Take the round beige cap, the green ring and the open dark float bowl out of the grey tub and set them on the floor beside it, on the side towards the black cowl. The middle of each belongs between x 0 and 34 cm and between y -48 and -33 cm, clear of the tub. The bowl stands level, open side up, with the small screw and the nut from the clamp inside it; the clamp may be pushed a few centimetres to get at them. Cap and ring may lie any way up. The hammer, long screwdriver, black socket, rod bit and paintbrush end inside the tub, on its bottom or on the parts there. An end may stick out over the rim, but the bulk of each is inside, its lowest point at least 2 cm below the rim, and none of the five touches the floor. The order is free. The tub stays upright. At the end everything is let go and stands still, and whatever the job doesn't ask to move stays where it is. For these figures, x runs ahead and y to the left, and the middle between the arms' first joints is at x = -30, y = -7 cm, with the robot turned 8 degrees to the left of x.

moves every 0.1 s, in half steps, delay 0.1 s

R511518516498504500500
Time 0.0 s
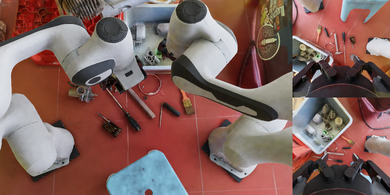C574 R530722343502600500574499433085e616638262 L485723330501600499416501445085e384638267

R520536531496508499500
R539568561494514499500
R548584579493518496500
R556594589489522494500
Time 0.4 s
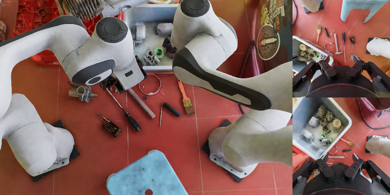C574 R536732351502600497568496427085e610636267 L485723330501600499416501445085e384638267

R555596591485524493500
R553594592485526493500
R555594593487526493500
R548588585489522494500
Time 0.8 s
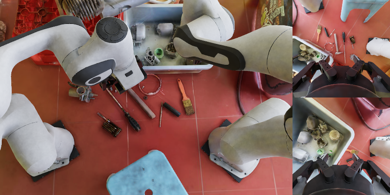C574 R548752369506599486553485416085e595631287 L485723330501600499416501445085e384638267

R544582578491518494500
R531556557495512497500
R521538539496506497500
R507512516
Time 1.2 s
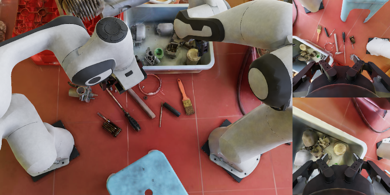C574 R557767383508597479541478412085e583633306 L485723330501600499416501445085e384638267

R501502506
hold
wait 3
R501520494
R502542490500500502500
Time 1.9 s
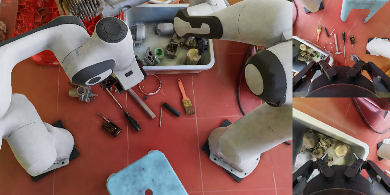C574 R558768384508597479541477412085e581633309 L485723330501600499416501445085e384638267

R505564487500500502495
R504568489500500502495
R502548492
R501532496
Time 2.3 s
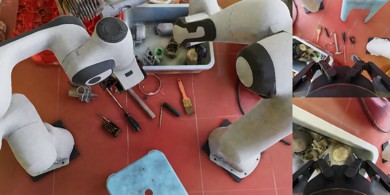C574 R559780381507597478541477412080e578635314 L485723330501600499416501445085e384638267

R498514500502500500460
R500506500502500500460
R498502500500500500460
R500502500500500500460
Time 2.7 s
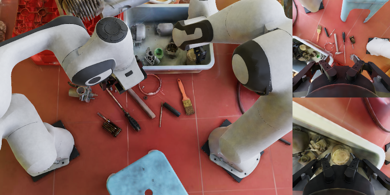C574 R559783381507597478541477412067e576636316 L485723330501600499416501445085e384638267

R500502500500500500460
R500502502500500500460
R500502502500500500460
R499480506
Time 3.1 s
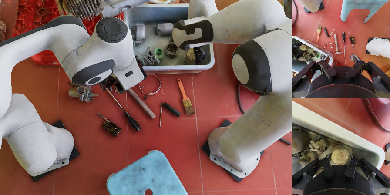C574 R559783381507597478541477412060e577636315 L485723330501600499416501445085e384638267

R498458512
R489416516
R480390516
R480370518500496500490
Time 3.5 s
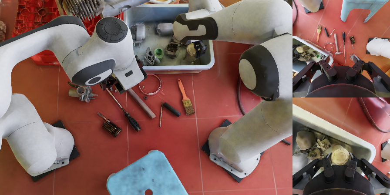C574 R557772384506597478541478412060e580634310 L485723330501600499416501445085e384638267

R484364521500494500490
R529374526498494498490
R571388531498492498490
R622436534498490500490
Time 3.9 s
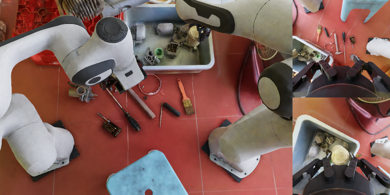C574 R558745389507598479545478414060e587631300 L485723330501600499416501445085e384638267

R638472532500490500490
R635528529498490498490
R622560531500490498490
R587600532500492500490
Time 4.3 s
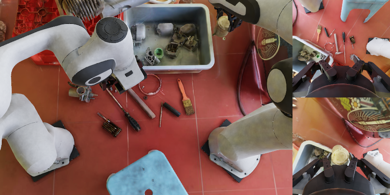C574 R585743396509597479551478417060e591631301 L485723330501600499416501445085e384638267

R562620529500492500490
R525626519500494500490
R510624512
R505596497502498500490
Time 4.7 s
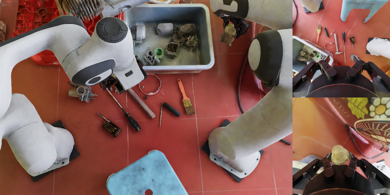C574 R597768400511597479555477420060e586636316 L485723330501600499416501445085e384638267

R504574489
R500542488
R502528492
R502512498500500500519
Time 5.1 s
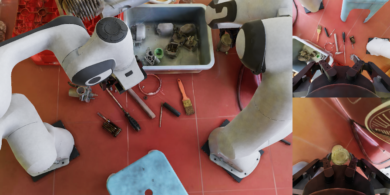C574 R597782398511597480555477420060e582640325 L485723330501600499416501445085e384638267

R500502500500500502519
R500498500500500500519
R500498500500500500512
hold
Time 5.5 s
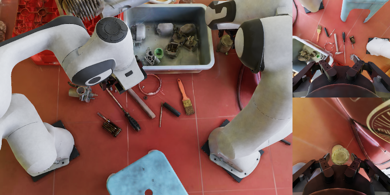C574 R598783398510597480555478420077e582640326 L485723330501600499416501445085e384638267

hold
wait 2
R499476506
R498456512
R497410516
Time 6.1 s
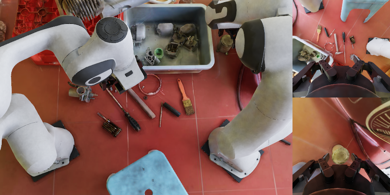C574 R597782399511597480556478420078e582640325 L485723330501600499416501445085e384638267

R497386514502502500500
R458380496507502504500
R421394478509502506500
R378452468511502506488
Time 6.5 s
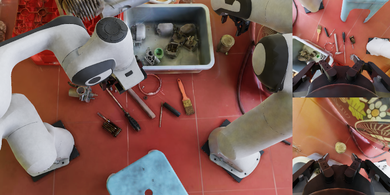C574 R592758401508598484555482418078e587634311 L485723330501600499416501445085e384638267

R367492471511502504488
R371536474511500504488
R374546475511500506500
R386552479509500506500
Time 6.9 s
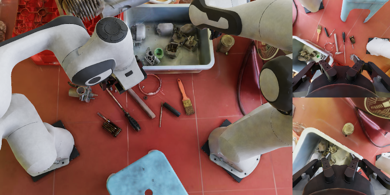C574 R565757395505600492555490417064e587632302 L485723330501600499416501445085e384638267

R388556480507498505500
R383556481507498504500
R383554481507500504500
R394544481505500503500
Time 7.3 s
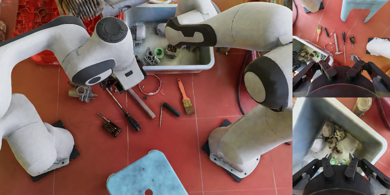C574 R540768390502600497557497418063e579633307 L485723330501600499416501445085e384638267

R403536487
R432522495502500502500
R454514497
R484508499
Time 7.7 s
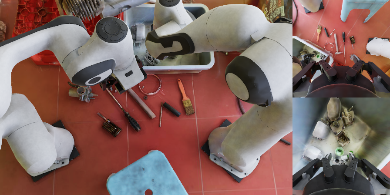C574 R523774387501600499557499418063e571636312 L485723330501600499416501445085e384638267

R496502501
hold
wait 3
R500524502
R501544504
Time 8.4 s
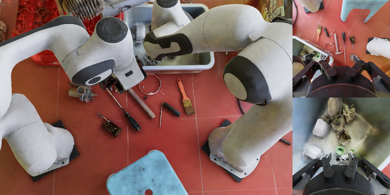C574 R521775387500600499557499418063e569637313 L485723330501600499416501445085e384638267

R501564504
R499566504
R496548501
R496532501
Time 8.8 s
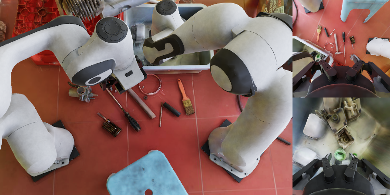C574 R522787387500600499557499418063e564641319 L485723330501600499416501445085e384638267

R498510502502500500460
R500502502502500500460
R500500500500500500460
R500500498500500500460
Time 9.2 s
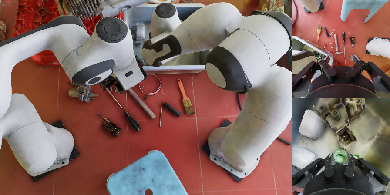C574 R521790387500600500557500418047e562643321 L485723330501600499416501445085e384638267

R500500498500500500460
R500500498500500500460
R496474497500500500460
R493450495
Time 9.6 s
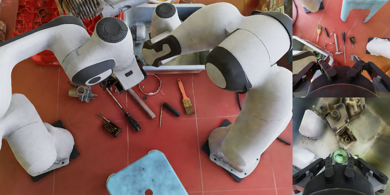C574 R521789387500600500557500418045e563642320 L485723330501600499416501445085e384638267

R506402501
R523378507
R568382526
R597404536498496500490
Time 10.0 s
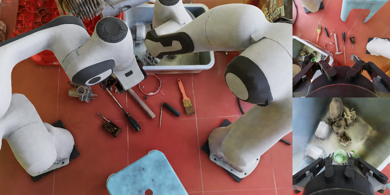C574 R524770389500600500557501418045e572636311 L485723330501600499416501445085e384638267

R622434545
R620444544500494500490
R618452542500494500490
R622460541500494500490
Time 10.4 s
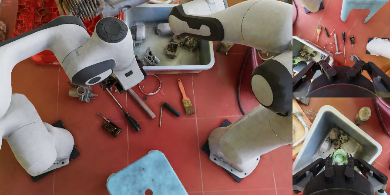C574 R548755398500600500559500419045e584632303 L485723330501600499416501445085e384638267

R630468544500492500490
R630472542500490500490
R627500550498490500490
R625526558498488500490
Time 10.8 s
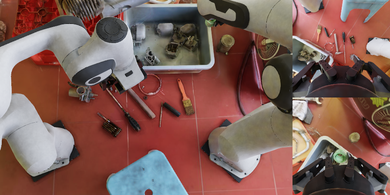C574 R575749407500600501564501423045e589632304 L485723330501600499416501445085e384638267

R599578565498490500490
R577606564500492500490
R547626552502492500490
R534626544502494500490
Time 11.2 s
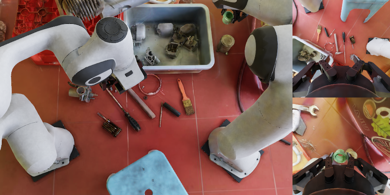C574 R594763417500600499568499427045e585636318 L485723330501600499416501445085e384638267

R512604523
R498584510
R491552502
R495534503
